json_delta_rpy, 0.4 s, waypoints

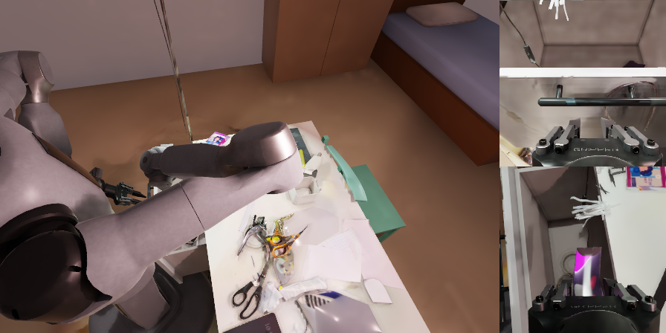R 297 49 456, 20 21 -96, 73 -68 0, 40. L 177 211 345, 53 -36 -76, -56 -83 0, 29. Camera 116 -453 1260, 44 40 -81, 67 -74 0

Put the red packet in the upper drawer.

{"right": {"position": {"x": -25.7, "y": 6.5, "z": -53.9}, "rotation": {"roll": 0.0, "pitch": 0.7, "yaw": 2.5}, "grip": 0.00}, "left": {"position": {"x": 0.5, "y": -0.3, "z": 0.1}, "grip": 0.29}}
